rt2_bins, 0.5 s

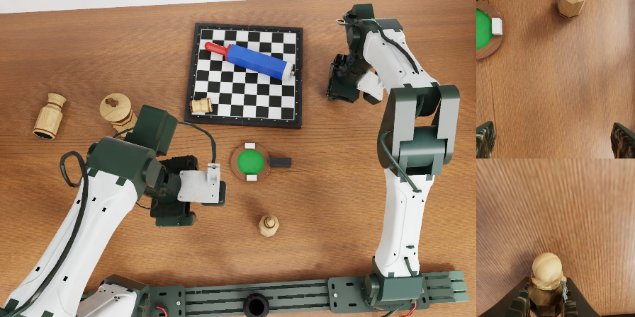R 466 -216 24, 3 17 -98, -96 26 2, 23. L 187 112 157, -4 -38 -92, -100 9 1, 78. Camera 8 26 895, 33 0 -94, -5 -100 -1

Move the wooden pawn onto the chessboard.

0 128 127 120 128 127 128 255 152 177 129 139 130 178 41
